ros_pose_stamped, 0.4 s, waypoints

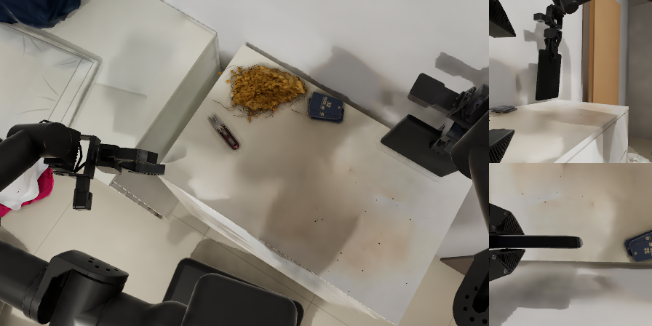R 566 -270 234, 9 -2 -100, 98 -17 9, 15. L 312 275 121, 28 -96 0, -1 0 -100, 103. Camera 150 10 1200, 21 9 -97, 38 -93 0
right_pose: {position: {x: 0.5661, y: -0.2702, z: 0.2339}, orientation: {x: 0.764, y: 0.643, z: 0.029, w: 0.036}}
right_gripper: {position: 0.0154}
left_pose: {position: {x: 0.3122, y: 0.2747, z: 0.1215}, orientation: {x: -0.103, y: 0.701, z: -0.698, w: 0.100}}
left_gripper: {position: 0.1030}

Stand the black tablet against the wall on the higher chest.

right_pose: {position: {x: 0.5664, y: -0.2694, z: 0.2251}, orientation: {x: 0.764, y: 0.644, z: 0.028, w: 0.036}}
right_gripper: {position: 0.0000}
left_pose: {position: {x: 0.3125, y: 0.2746, z: 0.1214}, orientation: {x: -0.103, y: 0.701, z: -0.698, w: 0.100}}
left_gripper: {position: 0.1029}
